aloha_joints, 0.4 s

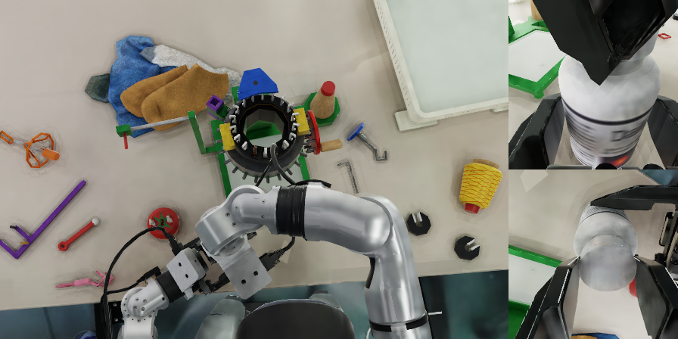R joints -117 -13 91 13 9 -39 72, 191 77 108, 0 0 -100, -53 85 0, 38. L joints 20 25 3 -27 -13 4 -55, 192 76 45, 51 -83 -21, -85 -52 0, 56. Camera 90 39 927, 26 -1 -96, -4 -100 0
[0.347, 0.436, 0.059, -0.477, -0.234, 0.073, -0.955, 0.68, -2.037, -0.231, 1.581, 0.234, 0.152, -0.673, 1.261, 0.46]

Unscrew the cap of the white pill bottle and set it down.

[0.347, 0.436, 0.059, -0.477, -0.234, 0.073, -0.951, 0.19, -2.109, -0.300, 1.559, 0.186, 0.260, -0.667, 1.338, 0.00]
